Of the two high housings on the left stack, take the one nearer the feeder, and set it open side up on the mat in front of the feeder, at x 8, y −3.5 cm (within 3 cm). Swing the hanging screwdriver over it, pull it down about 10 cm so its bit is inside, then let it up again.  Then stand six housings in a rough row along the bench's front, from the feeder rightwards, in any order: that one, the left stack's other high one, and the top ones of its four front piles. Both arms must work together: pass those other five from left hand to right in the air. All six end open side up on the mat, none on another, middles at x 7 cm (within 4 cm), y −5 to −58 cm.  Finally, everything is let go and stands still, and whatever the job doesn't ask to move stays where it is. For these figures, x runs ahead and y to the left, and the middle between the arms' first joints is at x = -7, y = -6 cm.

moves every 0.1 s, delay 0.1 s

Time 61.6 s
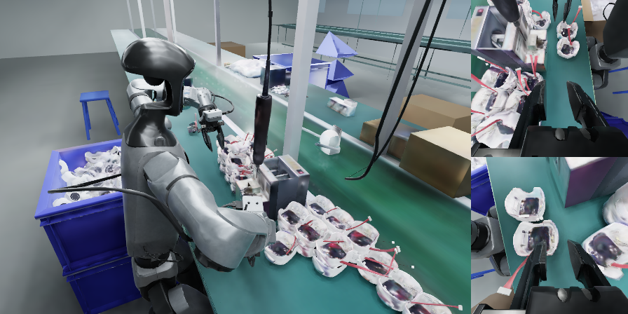C530 R506630377488576564599511505031e496565316 L486602442529573438408504461031e427560460

R501487503500501501500 L500499509499496501500
R504486506499501501500 L500499511498495502500
R506484506497501501500 L500498513498494502500
R505485506496502501500 L500498513498493502500
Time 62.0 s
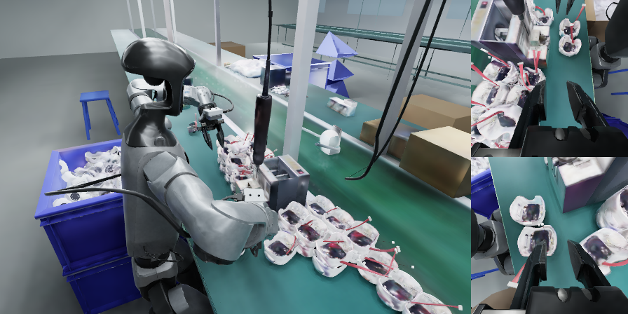C530 R508626379489577563599511504031e496562316 L486602445530573439409502458031e427560460

R505485505496502501500 L500499512499493502500
R505485504496502501500 L500499513499493502500
R506485505497502501500 L500498513499494502500
R505486505497502502500 L500498513499494502500
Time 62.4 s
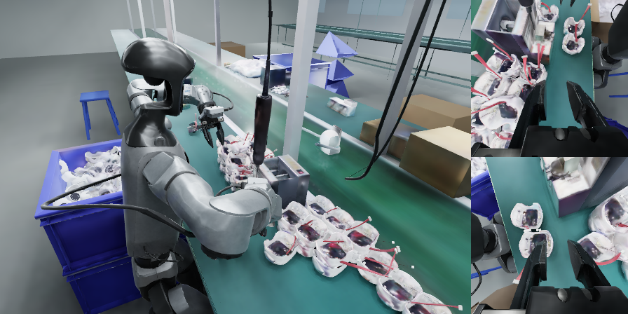C530 R510620381490580560599511502031e497561317 L486602449532574441412500452031e427560460

R505486505497502502500 L501499512499493503500
R506485505497502502500 L501499511499493503500
R507485505497503501500 L502499511499493502500
R507485505496503501500e510506506 L502498511499493502500
